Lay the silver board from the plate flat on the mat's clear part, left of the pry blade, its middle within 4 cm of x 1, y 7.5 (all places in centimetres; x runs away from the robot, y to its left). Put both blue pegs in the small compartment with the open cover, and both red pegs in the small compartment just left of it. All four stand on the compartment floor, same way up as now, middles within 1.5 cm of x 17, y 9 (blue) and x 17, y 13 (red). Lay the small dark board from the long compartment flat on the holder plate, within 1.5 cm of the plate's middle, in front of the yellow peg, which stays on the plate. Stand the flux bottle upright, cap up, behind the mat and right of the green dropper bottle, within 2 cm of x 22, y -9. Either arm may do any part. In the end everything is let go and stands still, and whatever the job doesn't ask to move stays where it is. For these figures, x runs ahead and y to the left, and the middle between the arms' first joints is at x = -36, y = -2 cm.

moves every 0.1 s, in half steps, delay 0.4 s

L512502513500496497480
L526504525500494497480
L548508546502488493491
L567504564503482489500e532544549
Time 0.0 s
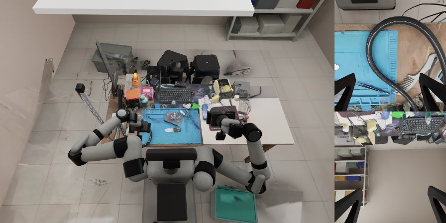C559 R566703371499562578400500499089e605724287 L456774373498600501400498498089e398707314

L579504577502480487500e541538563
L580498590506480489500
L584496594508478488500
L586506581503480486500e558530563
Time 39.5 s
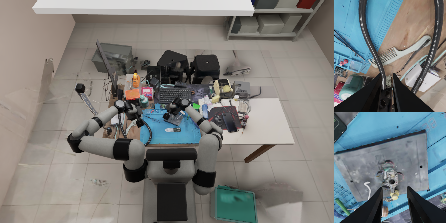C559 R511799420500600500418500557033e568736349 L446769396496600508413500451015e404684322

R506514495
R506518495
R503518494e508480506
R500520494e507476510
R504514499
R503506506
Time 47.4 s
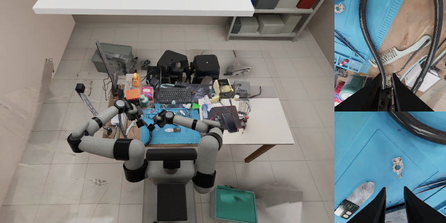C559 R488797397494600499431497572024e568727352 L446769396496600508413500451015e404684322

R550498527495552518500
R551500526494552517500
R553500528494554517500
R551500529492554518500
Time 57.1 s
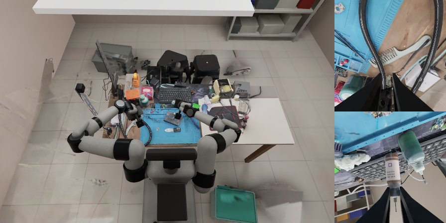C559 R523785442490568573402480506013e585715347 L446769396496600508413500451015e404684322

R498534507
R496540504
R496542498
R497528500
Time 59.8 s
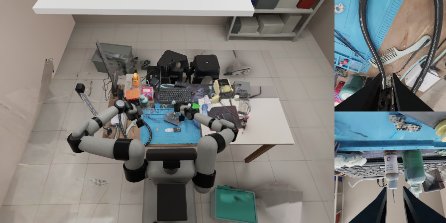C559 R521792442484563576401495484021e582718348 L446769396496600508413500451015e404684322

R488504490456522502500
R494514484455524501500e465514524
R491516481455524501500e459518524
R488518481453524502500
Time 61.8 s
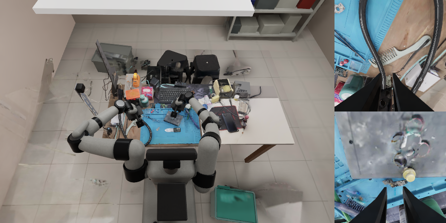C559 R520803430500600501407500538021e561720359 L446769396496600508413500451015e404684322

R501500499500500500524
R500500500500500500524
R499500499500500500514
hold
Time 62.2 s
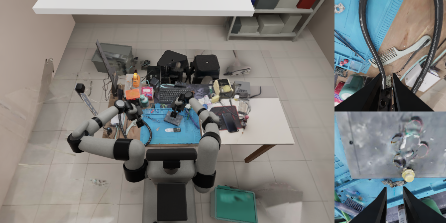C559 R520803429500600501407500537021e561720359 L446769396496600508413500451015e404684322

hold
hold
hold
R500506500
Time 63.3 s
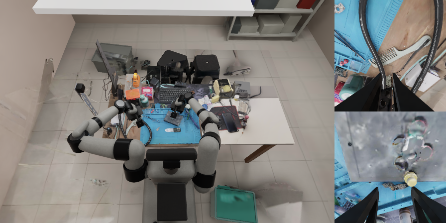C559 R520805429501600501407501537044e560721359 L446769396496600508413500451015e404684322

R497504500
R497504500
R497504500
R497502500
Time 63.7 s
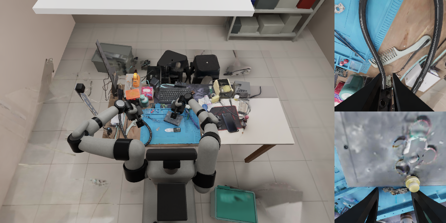C559 R520807429501600501408501538044e559721359 L446769396496600508413500451015e404684322

R497504500
R497502500
hold
hold
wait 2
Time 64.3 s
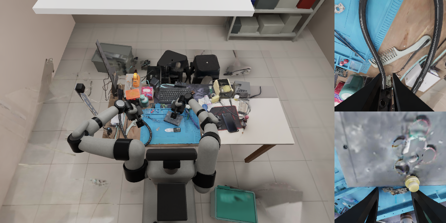C559 R520807429500600501408500538044e559721359 L446769396496600508413500451015e404684322

hold
R497502500500500500484
R497502500500500500484
R502502496499500499491
R506500497500500497492
R504498499500500497492
R506498497500500497493
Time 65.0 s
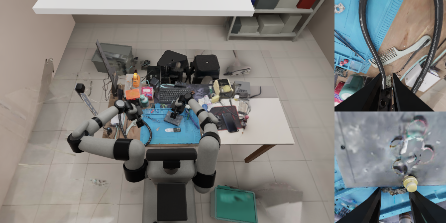C559 R519807429499600501408499539036e559721359 L446769396496600508413500451015e404684322

R504498499
R504498499
R506498500
R506498500
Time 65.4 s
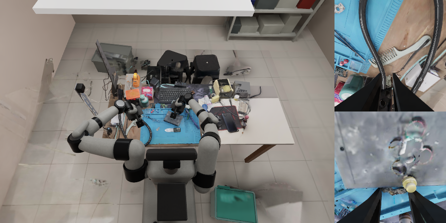C559 R519807429499600501408499539036e559722359 L446769396496600508413500451015e404684322

R504498499
hold
hold
hold
R503486500
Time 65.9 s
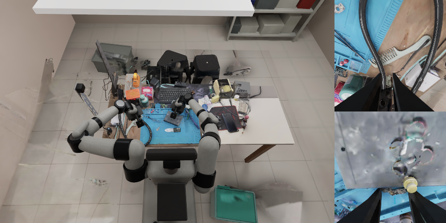C559 R520807429500600501408500539036e560722359 L446769396496600508413500451015e404684322

R501474499
R500470506
R500470508
R498480504
R498486504
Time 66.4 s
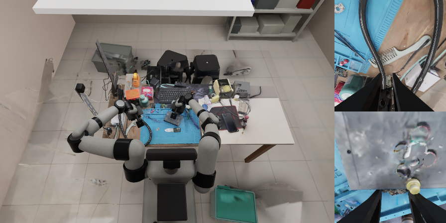C559 R520806428501600500408501539036e561721359 L446769396496600508413500451015e404684322

R498492504
R497494503
R497496503
R497496503
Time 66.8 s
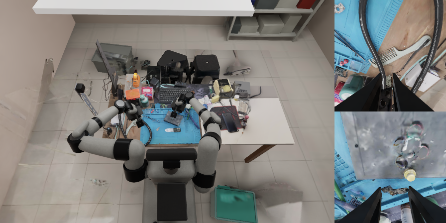C559 R520802428501600500408501539036e563720359 L446769396496600508413500451015e404684322

R497496503
R497496503
R497496503
R497498503
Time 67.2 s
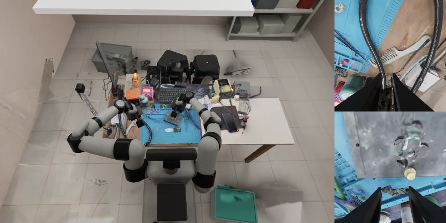C559 R520801428501600500408500539036e563719359 L446769396496600508413500451015e404684322

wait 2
R496484493
R491470487
R481478468
R478494452
R473510444
R475522444
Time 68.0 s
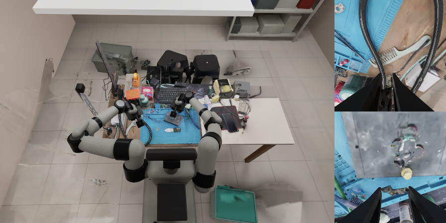C559 R518798427500600500408500539036e566719358 L446769396496600508413500451015e404684322

R486530461
R494534476
R498526491
R497520494
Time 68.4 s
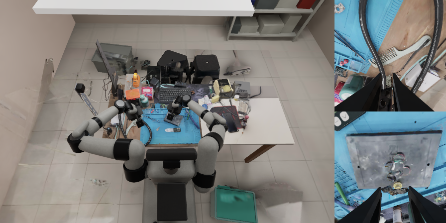C559 R512797418500600502408500539036e570719355 L446769396496600508413500451015e404684322

R499514499
R497508497
R497506497
R497506497
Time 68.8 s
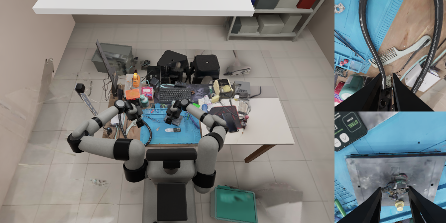C559 R512802415501600501408500539036e571721354 L446769396496600508413500451015e404684322

R497506497
R499506499
R500504497
hold
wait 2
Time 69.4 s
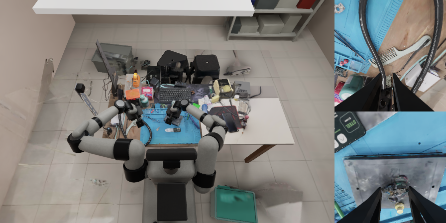C559 R511802415501600501408500539036e571722354 L446769396496600508413500451015e404684322

R500504500
R500508503
R501506501
hold
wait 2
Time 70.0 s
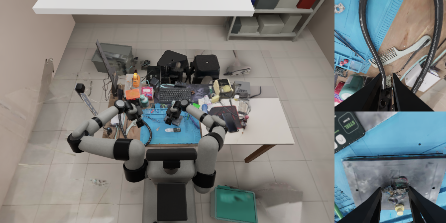C559 R511803415501600501408500539036e571722354 L446769396496600508413500451015e404684322

hold
R499498501501500501514
R500498503501500501509
R503500503500500500505
hold
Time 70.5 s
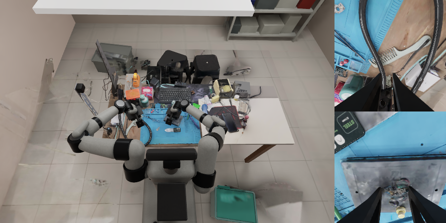C559 R512804415501600501408500539036e570723354 L446769396496600508413500451015e404684322

hold
hold
R501476499
R500452497
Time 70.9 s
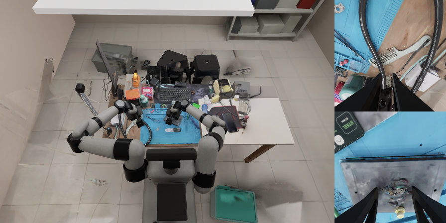C559 R511804415500600501408500539045e571722354 L446769396496600508413500451015e404684322

R501432483
R503424470
R507446463
R510464469
R509480478
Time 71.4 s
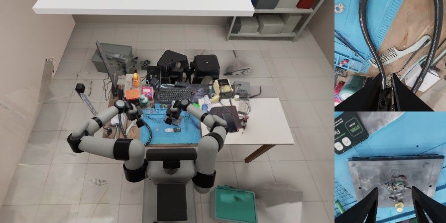C559 R510796414499600501408499539045e574720353 L446769396496600508413500451015e404684322

R504486483
R503494492
R503498494e501486501
Re500486503
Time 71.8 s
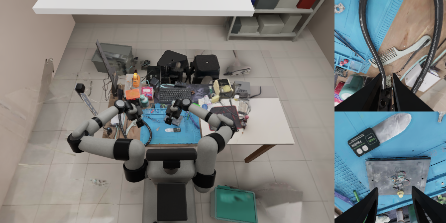C559 R511787407499600501408499539045e579715351 L446769396496600508413500451015e404684322

R501496501
R503498503
hold
hold
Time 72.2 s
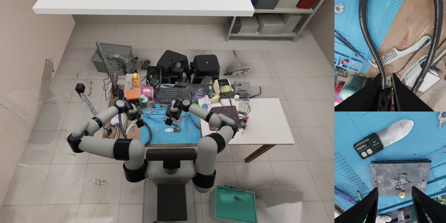C559 R511787406500600501407500538045e580714351 L446769396496600508413500451015e404684322

hold
hold
hold
hold
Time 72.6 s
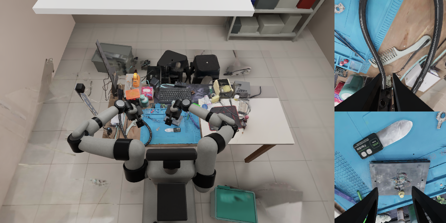C559 R511786406500600501408500538045e580713351 L446769396496600508413500451015e404684322

hold
hold
hold
hold
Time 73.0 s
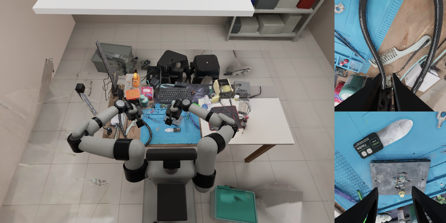C559 R511786406500600501408500538045e580713351 L446769396496600508413500451015e404684322

hold
hold
hold
hold
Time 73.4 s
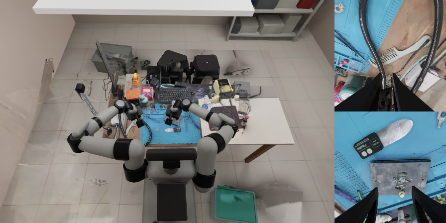C559 R511786406500600501408500538045e580713351 L446769396496600508413500451015e404684322

hold
hold
hold
hold
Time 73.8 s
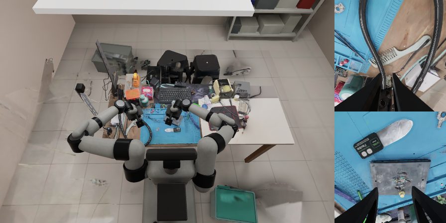C559 R511786406500600501408500538045e580713351 L446769396496600508413500451015e404684322

done
